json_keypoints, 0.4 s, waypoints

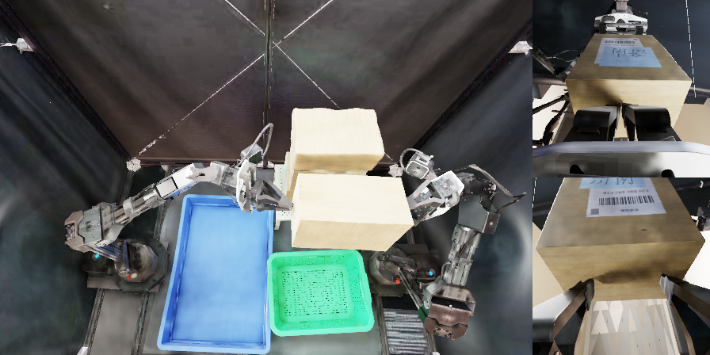R 25 -272 585, -32 95 4, -14 0 -99, 64. L 41 -45 582, -32 -95 6, 17 1 99, 0. Camera -166 8 1139, 44 -1 -90, 1 -100 2
{"right": {"points": [62.9, -385.6, 579.9, 30.4, -272.0, 626.9, 18.9, -272.0, 543.5]}, "left": {"points": [79.4, 68.6, 574.0, 42.8, -44.8, 591.4, 39.4, -45.0, 571.7]}}

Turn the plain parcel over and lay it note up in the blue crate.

{"right": {"points": [55.1, -376.4, 549.7, 6.2, -264.3, 584.3, 20.3, -264.1, 501.3]}, "left": {"points": [59.8, 59.9, 530.3, 12.8, -51.0, 528.7, 16.0, -50.2, 509.0]}}
